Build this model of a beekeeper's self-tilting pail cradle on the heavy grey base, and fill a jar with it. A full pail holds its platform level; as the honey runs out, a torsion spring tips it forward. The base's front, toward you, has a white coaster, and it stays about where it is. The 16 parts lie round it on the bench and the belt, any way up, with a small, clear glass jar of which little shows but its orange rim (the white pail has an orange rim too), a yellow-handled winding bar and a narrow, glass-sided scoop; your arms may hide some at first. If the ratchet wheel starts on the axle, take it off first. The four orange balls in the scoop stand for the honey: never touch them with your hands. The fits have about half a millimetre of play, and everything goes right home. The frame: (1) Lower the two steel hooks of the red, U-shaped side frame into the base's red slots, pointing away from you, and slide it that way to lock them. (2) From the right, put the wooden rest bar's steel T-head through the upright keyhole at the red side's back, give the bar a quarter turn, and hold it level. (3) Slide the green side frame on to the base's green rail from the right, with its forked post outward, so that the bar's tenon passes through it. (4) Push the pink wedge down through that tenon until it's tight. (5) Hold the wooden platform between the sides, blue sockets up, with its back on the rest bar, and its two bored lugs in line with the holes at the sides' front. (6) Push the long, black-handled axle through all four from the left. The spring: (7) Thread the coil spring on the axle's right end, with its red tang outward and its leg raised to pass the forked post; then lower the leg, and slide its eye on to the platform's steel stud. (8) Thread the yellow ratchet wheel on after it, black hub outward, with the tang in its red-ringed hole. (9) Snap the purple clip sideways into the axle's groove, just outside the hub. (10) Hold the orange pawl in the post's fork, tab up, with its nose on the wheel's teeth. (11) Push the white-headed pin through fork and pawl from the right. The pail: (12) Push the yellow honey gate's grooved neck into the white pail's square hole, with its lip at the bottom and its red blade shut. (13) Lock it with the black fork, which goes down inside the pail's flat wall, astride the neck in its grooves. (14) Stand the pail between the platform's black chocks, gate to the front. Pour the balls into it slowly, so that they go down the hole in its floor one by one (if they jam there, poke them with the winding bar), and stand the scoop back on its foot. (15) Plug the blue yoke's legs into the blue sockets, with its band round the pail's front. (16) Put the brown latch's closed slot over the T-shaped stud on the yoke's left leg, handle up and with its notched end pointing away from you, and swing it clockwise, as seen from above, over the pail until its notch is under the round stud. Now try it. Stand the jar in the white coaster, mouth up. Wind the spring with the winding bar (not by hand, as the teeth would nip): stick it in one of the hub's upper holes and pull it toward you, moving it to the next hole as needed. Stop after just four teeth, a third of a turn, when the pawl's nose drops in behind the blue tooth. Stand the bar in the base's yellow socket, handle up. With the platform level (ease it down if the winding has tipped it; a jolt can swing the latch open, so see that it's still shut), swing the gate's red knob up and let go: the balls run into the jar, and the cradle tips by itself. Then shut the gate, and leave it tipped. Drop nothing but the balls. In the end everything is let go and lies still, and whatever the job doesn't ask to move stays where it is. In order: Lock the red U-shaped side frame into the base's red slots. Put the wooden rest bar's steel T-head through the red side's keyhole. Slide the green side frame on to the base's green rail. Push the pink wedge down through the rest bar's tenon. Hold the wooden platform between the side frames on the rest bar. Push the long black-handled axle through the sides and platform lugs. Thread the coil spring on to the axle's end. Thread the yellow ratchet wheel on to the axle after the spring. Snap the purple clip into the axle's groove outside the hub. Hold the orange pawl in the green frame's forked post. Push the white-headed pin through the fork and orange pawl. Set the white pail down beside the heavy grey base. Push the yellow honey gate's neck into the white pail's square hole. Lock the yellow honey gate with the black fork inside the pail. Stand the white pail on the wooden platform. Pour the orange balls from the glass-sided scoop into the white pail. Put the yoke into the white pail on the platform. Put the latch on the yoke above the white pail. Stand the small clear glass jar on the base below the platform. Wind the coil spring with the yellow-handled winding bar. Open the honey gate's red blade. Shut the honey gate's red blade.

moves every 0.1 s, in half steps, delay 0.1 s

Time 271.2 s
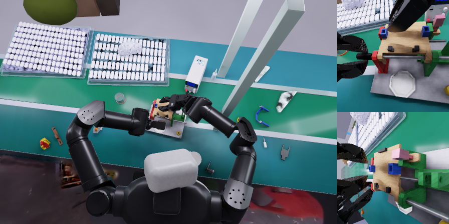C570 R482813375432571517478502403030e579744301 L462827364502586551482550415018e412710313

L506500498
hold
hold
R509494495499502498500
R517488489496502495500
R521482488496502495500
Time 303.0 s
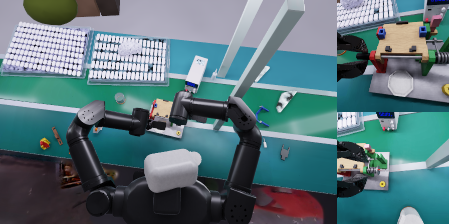C570 R515803349503598518477518404035e572702311 L463827363503586550482550415018e412710313

R622556463500522500500e596498469
R646566433498532501500e614500454
R653570400495542504500e625502435
R649568366491550505500e627506418
R629560342487556506500e621512405
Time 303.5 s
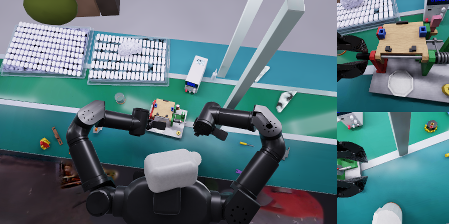C570 R546817334504599517451516414035e596702300 L463827363503586550482550415018e412710313

R598548328485560507500e608518398
R568534329484558505500e589520397
R539520345483552504500e567520408
R517510378487540503500e546516427
R505504427491524502500e526510453
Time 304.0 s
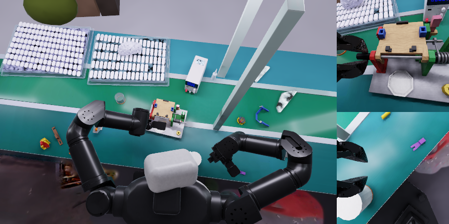C570 R565827295505600502416505447035e619706277 L463827363503586550482550415018e412710313

R500502469496510501500e511504481
R499500496
hold
hold
hold
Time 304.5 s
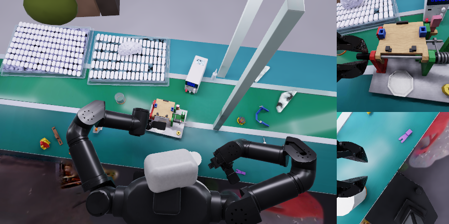C570 R566827288504600499412503453035e622708273 L463827363503586550482550415018e412710313

R502504506e502500499
R509514518501506502500e500500503
R521526539501510502500e496500508
R538538559501514502500e493500516
R549546579503516503500e489500522
R563548593505518503500e486502524
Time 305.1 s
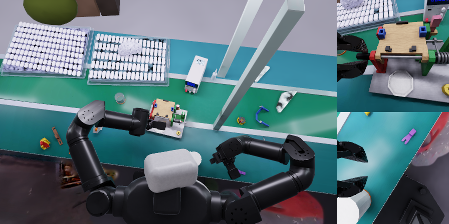C570 R570832297501600499408501460035e620708274 L463827363503586550482550415018e412710313

R576548606508518504500e485502525
R587544614511518501500e483504529
R598536621513516500500e481506531
R601524622514512501500e480506529
R605512623515510503500e480506529
